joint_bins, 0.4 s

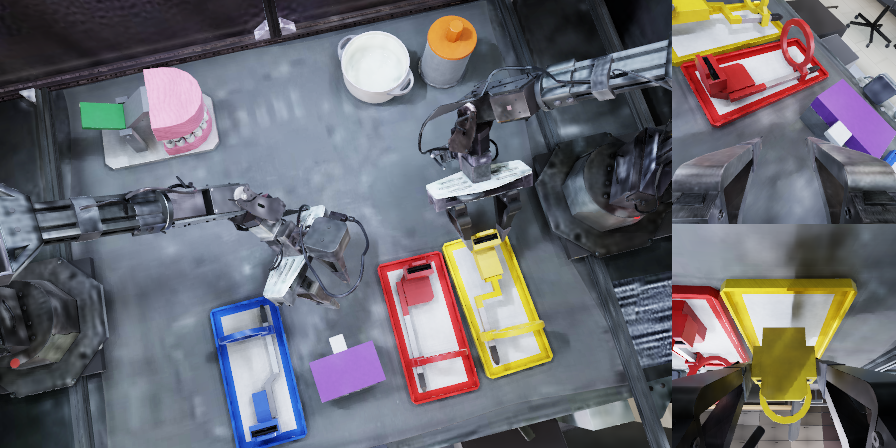R joints -28 0 47 40 73 37, -34 -241 69, -70 -2 -71, 4 -100 -1, 44. L joints 11 17 24 -74 44 92, -62 -3 81, -59 -52 -62, -78 56 28, 37. Camera -159 20 887, 24 -5 -97, -23 -97 -1

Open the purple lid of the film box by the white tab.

128 129 128 128 128 128 0 138 155 107 124 182 173 156
